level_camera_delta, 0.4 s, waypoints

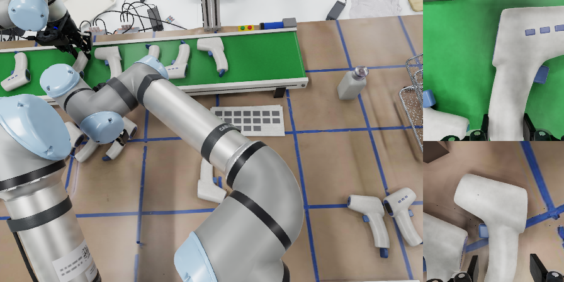R -346 764 348, 0 100 -1, 93 0 -36, 59. L -480 710 640, 1 100 -4, -100 1 -1, 38. Camera 815, -5 91 40, 100 5 0

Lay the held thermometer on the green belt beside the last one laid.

R500500500500500500499 L500482499500500500518
